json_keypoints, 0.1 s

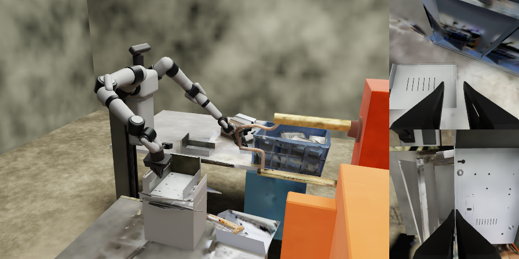R 354 -513 275, 0 20 -98, 100 0 0, 2. L 516 437 51, 64 21 -74, 30 -95 -1, 33. Camera 928 -1647 938, -33 88 -34, 94 35 0
{"right": {"points": [353.2, -537.9, 392.2, 342.6, -513.3, 274.7, 365.0, -513.3, 274.8]}, "left": {"points": [439.8, 411.8, 139.7, 524.0, 411.4, 50.2, 508.2, 461.9, 50.8]}}

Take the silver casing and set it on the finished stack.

{"right": {"points": [351.3, -539.5, 391.1, 343.1, -515.3, 273.4, 363.1, -515.5, 273.7]}, "left": {"points": [442.0, 410.7, 140.9, 527.6, 408.7, 52.5, 511.6, 460.5, 52.6]}}
